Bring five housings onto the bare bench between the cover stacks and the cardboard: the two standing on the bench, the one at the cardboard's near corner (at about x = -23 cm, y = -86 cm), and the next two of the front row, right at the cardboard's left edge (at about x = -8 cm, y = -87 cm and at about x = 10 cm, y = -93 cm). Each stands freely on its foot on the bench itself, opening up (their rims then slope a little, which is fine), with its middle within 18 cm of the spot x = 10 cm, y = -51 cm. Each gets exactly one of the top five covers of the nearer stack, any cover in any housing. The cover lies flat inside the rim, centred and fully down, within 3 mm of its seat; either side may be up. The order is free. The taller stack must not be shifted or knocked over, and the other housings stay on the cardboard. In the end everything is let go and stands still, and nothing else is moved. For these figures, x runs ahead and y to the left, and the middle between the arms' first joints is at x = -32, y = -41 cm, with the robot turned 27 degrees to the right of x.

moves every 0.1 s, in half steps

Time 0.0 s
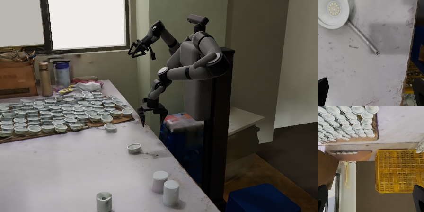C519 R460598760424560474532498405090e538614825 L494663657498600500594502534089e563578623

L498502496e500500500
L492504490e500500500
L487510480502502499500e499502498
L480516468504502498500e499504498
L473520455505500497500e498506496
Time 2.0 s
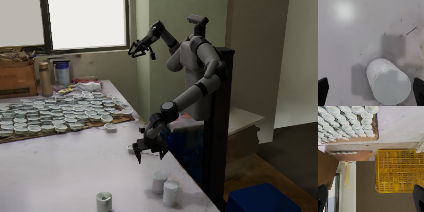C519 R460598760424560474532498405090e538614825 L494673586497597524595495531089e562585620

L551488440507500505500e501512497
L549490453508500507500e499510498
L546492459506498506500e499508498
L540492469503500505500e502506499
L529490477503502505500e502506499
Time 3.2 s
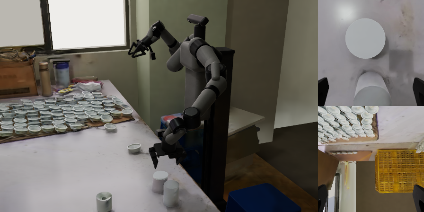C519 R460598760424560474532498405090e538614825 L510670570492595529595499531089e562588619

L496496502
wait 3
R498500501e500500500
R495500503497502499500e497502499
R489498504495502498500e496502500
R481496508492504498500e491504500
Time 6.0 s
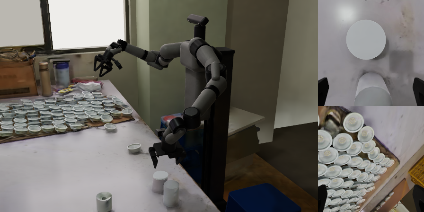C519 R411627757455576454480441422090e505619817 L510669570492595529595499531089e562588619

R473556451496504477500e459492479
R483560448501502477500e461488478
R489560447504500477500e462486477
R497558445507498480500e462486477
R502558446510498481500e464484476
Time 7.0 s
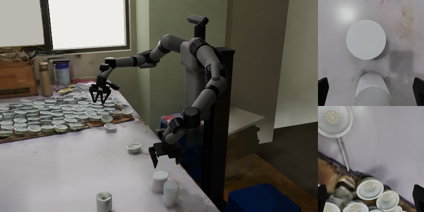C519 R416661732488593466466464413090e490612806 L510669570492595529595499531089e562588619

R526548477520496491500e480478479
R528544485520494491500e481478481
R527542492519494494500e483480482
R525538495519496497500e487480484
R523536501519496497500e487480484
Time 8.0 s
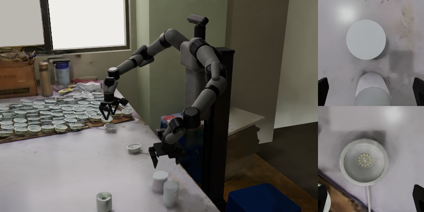C519 R432682729500600497473497404090e483603799 L510669570492595529595499531089e562588619

R502510508507500501500e497492495
R498504505e498496496
Re498498496
hold
hold
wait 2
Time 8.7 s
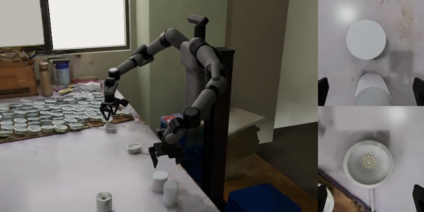C519 R432682730500600499473499404090e483603799 L510669570492595529595499531089e562588619

R496530502
R496558502
R504572500
R511574496
R511550494
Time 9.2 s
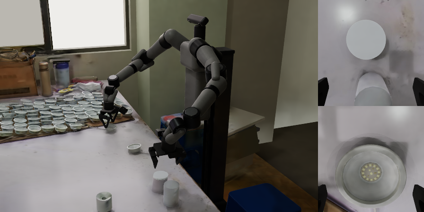C519 R430694731498600501471500404090e483608796 L510669570492595529595499531089e562588619

R508530493
R504514495
R503510496
R505508497499498498495
R505506497499498498495
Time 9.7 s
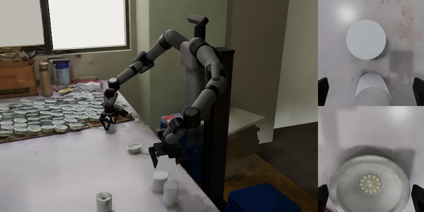C519 R431698731499600501471500404087e483611794 L510669570492595529595499531089e562588619

R505504497499498498492
R504504500499498498492
R504504500499498498492
R504502500500500500492
R502500499500500500492
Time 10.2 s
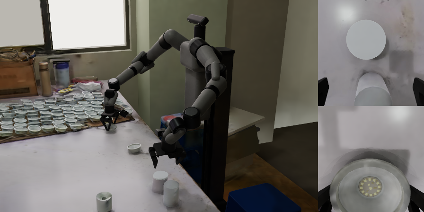C519 R431699731500600501472500404074e483611794 L510669570492595529595499531089e562588619

R500500500500500500495
R500500500500500500495
R502480499500500500506
R500460500
R501424493
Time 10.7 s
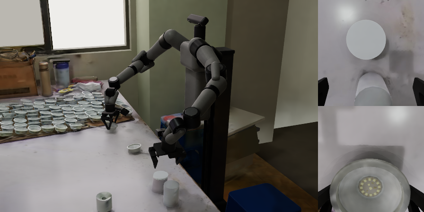C519 R433696730501600500473500404074e483610795 L510669570492595529595499531089e562588619

R497396490
R493426492
R494472501
R500502509
R500502509
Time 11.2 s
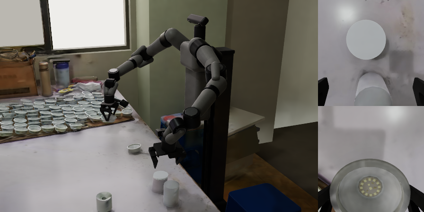C519 R432683727499600499474498403074e482603797 L510669570492595529595499531089e562588619

R500502509
R499500507
R500500504
hold
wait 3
R507500471500496500500
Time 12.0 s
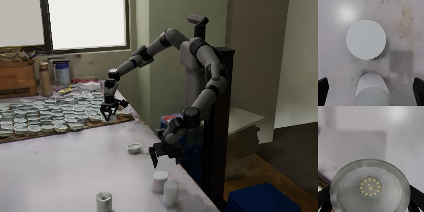C519 R432683728500600501473500404074e482604797 L510669570492595529595499531089e562588619

R516500441500492500500
R520498423498488501500
R518492417496482502500
R512492423499480503500
R514494426498480501500
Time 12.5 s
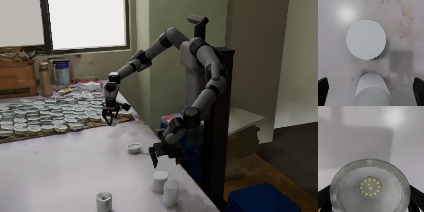C519 R436684713500600501482501402074e479608788 L510669570492595529595499531089e562588619

R519494421496476502500
R519494421498474501500
R518494424498476501500e482496442
R519492421496478502500e483492441
R514490417496478502500
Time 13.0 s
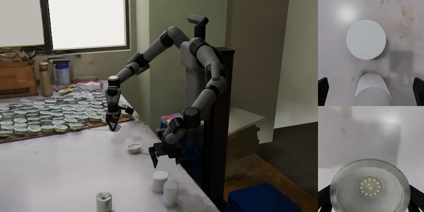C519 R441685699501600502498502400074e476609777 L510669570492595529595499531089e562588619

R513490427496480502500
R515498439496484502500
R512506450499486503500
R508518461499490503500e499500460
R510524465498490501500e500502463
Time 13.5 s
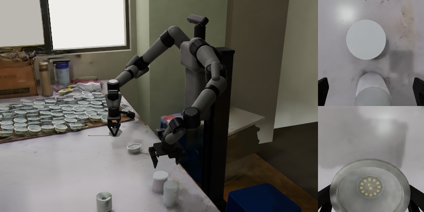C519 R444686686500600501509501400074e475611766 L510669570492595529595499531089e562588619

R504544475496494502500
R503560480
R508548486
R509524488
R503508485
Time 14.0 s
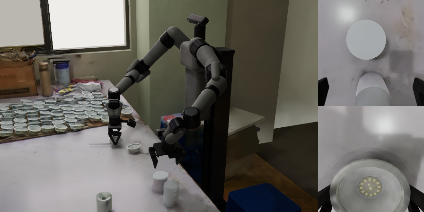C519 R444698685499600502511502401074e477615760 L510669570492595529595499531089e562588619

R503504485
R503504489
R503502489497498499517
R503498489497498499517
R503498489497496499511
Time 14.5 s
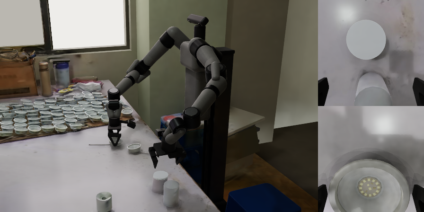C519 R444699684499600502511502401089e477616760 L510669570492595529595499531089e562588619

R503498489
R501498490
R502498492
R501470497
R502440499
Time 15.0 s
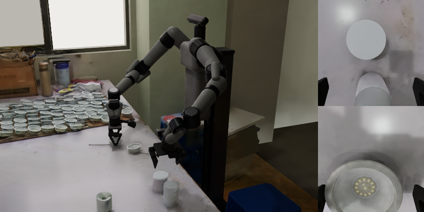C519 R445696683500600500513500401090e477615760 L510669570492595529595499531089e562588619

R487404509
R469388522
R471430523
R482474512
R501500506
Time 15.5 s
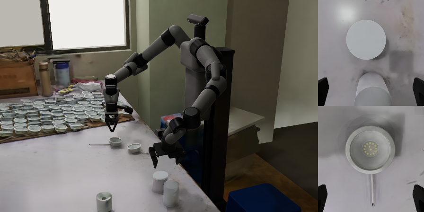C519 R441679684499600499513499401090e474607765 L510669570492595529595499531089e562588619

R505504504
R503502505
R503502505
R502502504
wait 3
R487502505499504503500e500502504
R449506519498514513500e501508511
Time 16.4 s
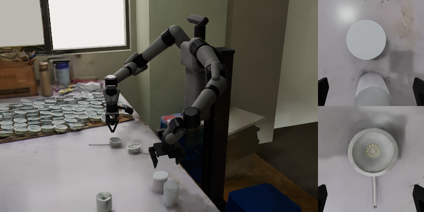C519 R440680686498600500512501401090e474608766 L510669570492595529595499531089e562588619

R398510542496526523500e503514519
R351510574498536533500e505518525
R332512606502542538500e506522528
R334518634505544538500e508526532
R351514648507542537500e510524531
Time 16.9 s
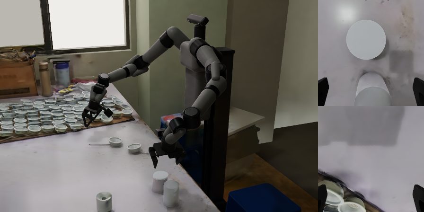C519 R406681704471596505483500401090e475612771 L510669570492595529595499531089e562588619

R376508645509536534500e511522528
R408504623510528526500e509518520
R447504579507516517500e505510513
R481504531502506508500e503504505
R492500507
